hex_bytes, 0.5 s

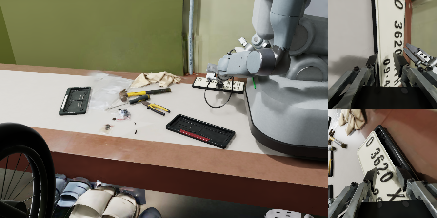R 326 709 1568, -67 74 0, 60 54 60, 41. L 301 714 1480, 3 68 74, 25 -72 65, 32. Camera 754, 0 51 86, 100 0 0

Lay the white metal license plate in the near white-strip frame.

8298467E880781C8259A47EF82F8337FF7F0808B4D
